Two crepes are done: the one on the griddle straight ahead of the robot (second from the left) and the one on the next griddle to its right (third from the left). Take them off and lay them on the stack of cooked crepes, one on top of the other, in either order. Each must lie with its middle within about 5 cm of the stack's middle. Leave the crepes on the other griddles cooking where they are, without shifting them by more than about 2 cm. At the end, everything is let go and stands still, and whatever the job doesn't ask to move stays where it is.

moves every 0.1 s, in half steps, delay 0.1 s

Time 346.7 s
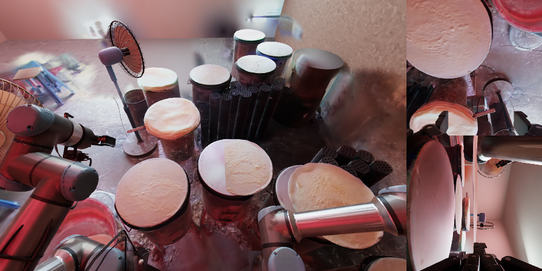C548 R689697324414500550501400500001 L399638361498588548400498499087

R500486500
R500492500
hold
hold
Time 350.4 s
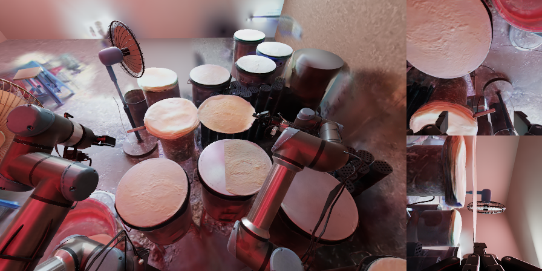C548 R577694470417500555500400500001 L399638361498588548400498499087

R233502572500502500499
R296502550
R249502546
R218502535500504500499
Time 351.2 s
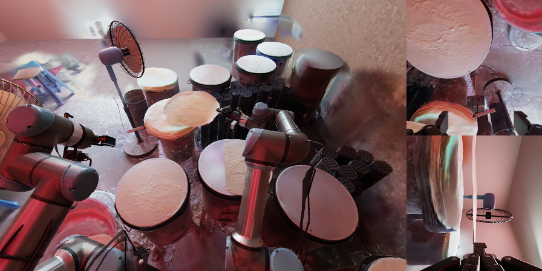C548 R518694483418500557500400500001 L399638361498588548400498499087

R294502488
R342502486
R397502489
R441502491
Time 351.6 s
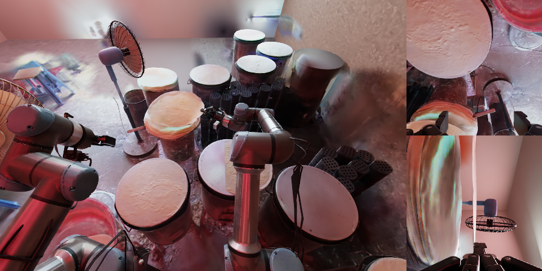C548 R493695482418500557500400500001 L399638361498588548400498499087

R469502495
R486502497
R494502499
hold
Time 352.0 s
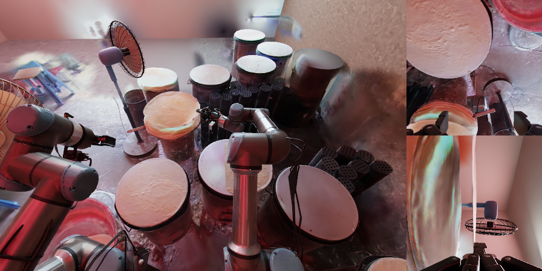C548 R488695481418500557500400500001 L399638361498588548400498499087

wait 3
R502506500498502498499
R502508500498502496499
R500512500495502494499
R500512500495500494499
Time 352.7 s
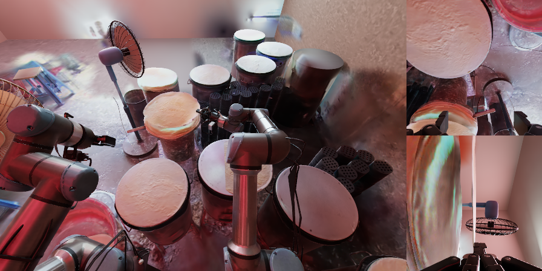C548 R488695481418501558499400501001 L399638361498588548400498499087

R500514502495500494499
R500516502495500494499
R500514502495500494499
R500514500
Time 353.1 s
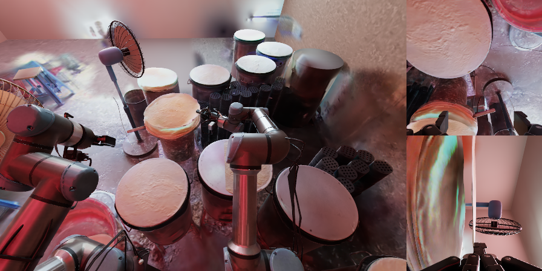C548 R488696481418504558497400502001 L399638361498588548400498499087

R500512500
R500512500498500496499
R500512500
R500512502498500496499
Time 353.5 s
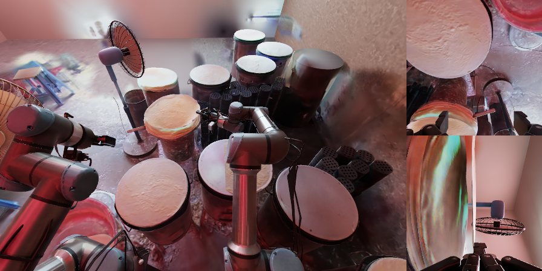C548 R488697481419506558495400503001 L399638361498588548400498499087

R500512502496500496499
R500512502495500494499
R500512502495500494499
R500512500
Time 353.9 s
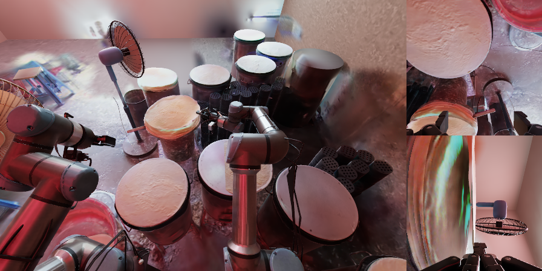C548 R488698481419508558494400505001 L399638361498588548400498499087

R500512500
R500512500
R500510500
R500508500
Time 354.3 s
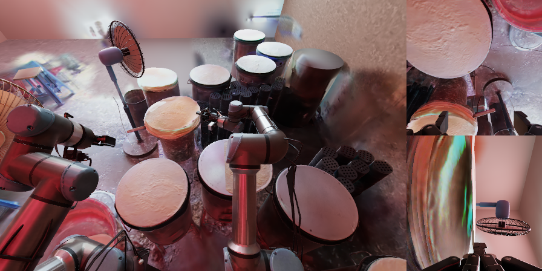C548 R488699481419510558492400506001 L399638361498588548400498499087

R500506502
R500504502
hold
hold
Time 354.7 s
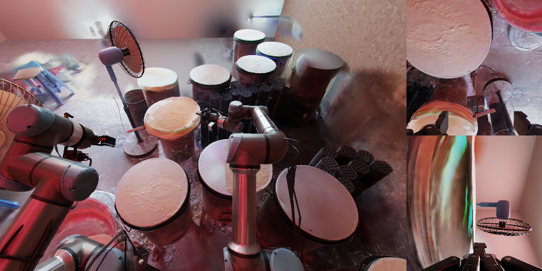C548 R488700481419510558492400506001 L399638361498588548400498499087

hold
hold
hold
R502500498498500496518
R502500498495500492518
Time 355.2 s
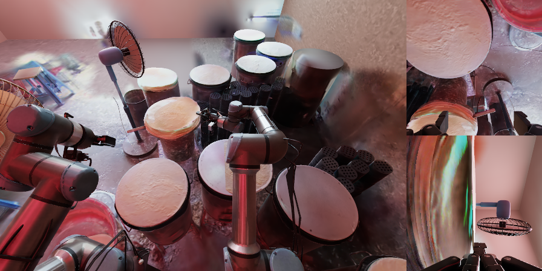C548 R488700481419510558492400506001 L399638361498588548400498499087

R504504498488500481518
R506506495482500474518
R506506495475500466509
R507506493472500460500
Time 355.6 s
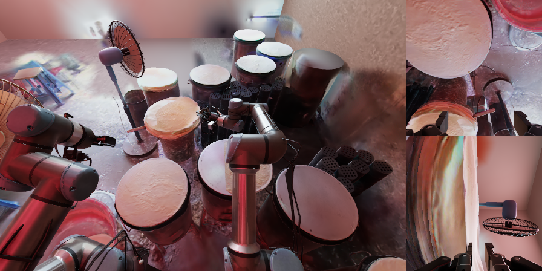C548 R488701481420518557486402510019 L399638361498588548400498499087

R513504487477500468500
R521504482484500477500
R519502482491500487500
R523502482495500494500
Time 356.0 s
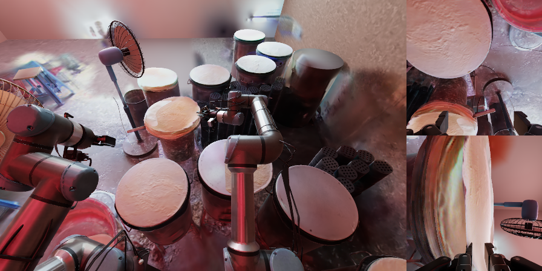C548 R489701480423534555472406520019 L399638361498588548400498499087

R525500484
R523498486
R523494486
R523494486
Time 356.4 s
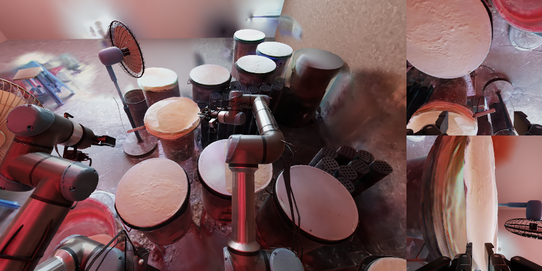C548 R492702478424536554471407521019 L399638361498588548400498499087

R523494486
R519496488
R517488490
R515482491502500504500
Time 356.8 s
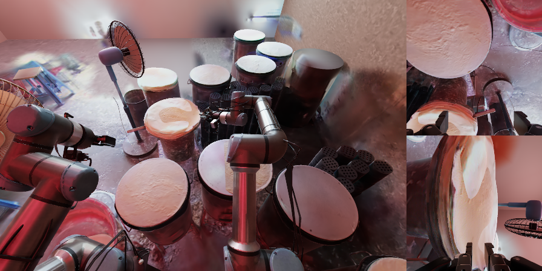C548 R494702476424536554471407521019 L399638361498588548400498499087

R515474493505500506500
R515470493505500506500
R515468491505500508500
R515466491505500508500
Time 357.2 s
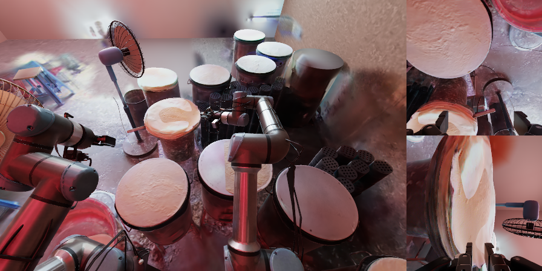C548 R496700475423534554472406520019 L399638361498588548400498499087

R513474493505500506500
R510480495
R508488497
R504492500
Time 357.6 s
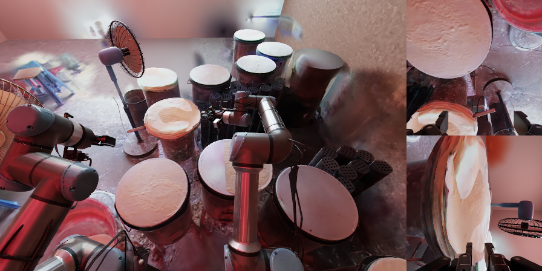C548 R497697474422532555474405519019 L399638361498588548400498499087

R504494500
R502494500
R502496500
hold
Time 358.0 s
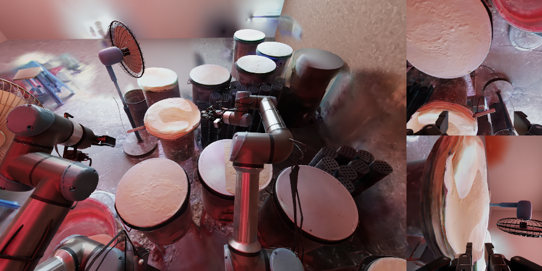C548 R497696474422531555475405518019 L399638361498588548400498499087

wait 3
R502500502
R510496501500498504500
R524488502503496510500
R542478502505492516500
R562470501506488524500
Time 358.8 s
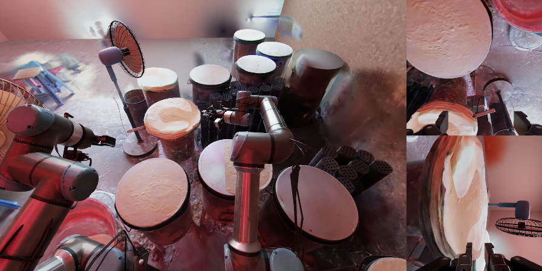C548 R499695474421529555476404517019 L399638361498588548400498499087

R584464495508484527500
R605460485509478531500
R626456473511474535500
R647456459513470535500
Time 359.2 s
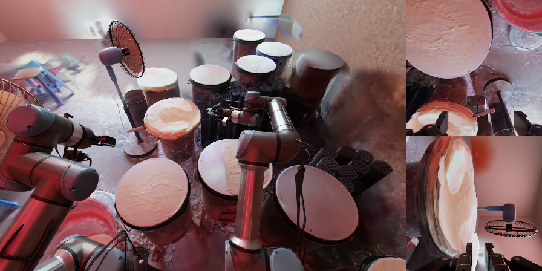C548 R508690474416519550486402513019 L399638361498588548400498499087

R666458441513466535500
R682466422513462531500
R696476400512458527500
R707488383514454523500
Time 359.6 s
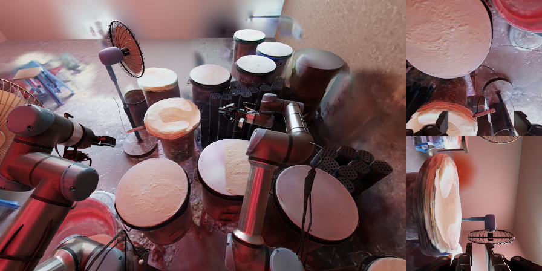C548 R527684467408503539499400506019 L399638361498588548400498499087

R715502365512452517500
R720516350511450511500
R668518383509462507500
R668528375506462503500
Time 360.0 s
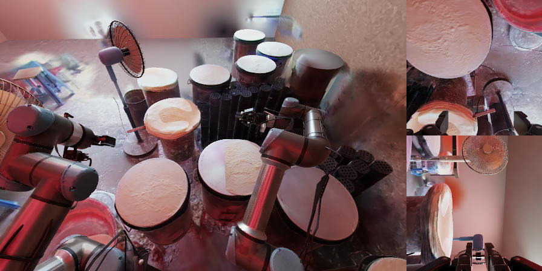C548 R552683452402493520507400501019 L399638361498588548400498499087

R669538369506462499500
R678546356504460496500
R684554349503460492500
R678558350501462490500
